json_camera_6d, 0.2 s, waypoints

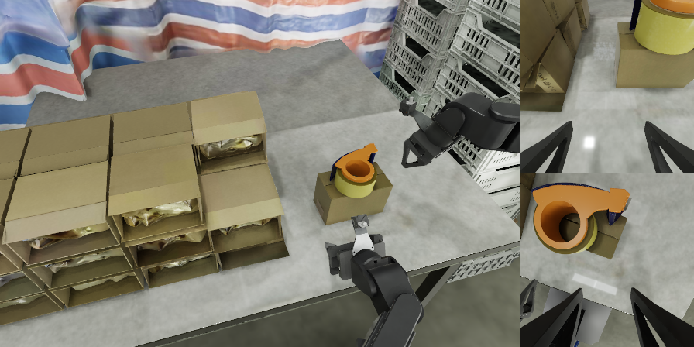R 359 -35 799, -18 49 85, 81 -42 41, 53. L 195 162 794, -21 -23 95, 97 -20 17, 78. Camera 800, -1 -69 -73
{"right": {"position": [0.359, -0.035, 0.799], "rotation": [-0.555, -0.766, 0.324, 0.813, -0.416, 0.408], "gripper": 0.053}, "left": {"position": [0.195, 0.162, 0.794], "rotation": [-0.146, -0.953, -0.266, 0.966, -0.195, 0.170], "gripper": 0.078}}

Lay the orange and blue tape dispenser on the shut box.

{"right": {"position": [0.371, -0.041, 0.793], "rotation": [-0.563, -0.767, 0.309, 0.809, -0.433, 0.399], "gripper": 0.054}, "left": {"position": [0.195, 0.162, 0.794], "rotation": [-0.145, -0.953, -0.266, 0.966, -0.194, 0.171], "gripper": 0.080}}
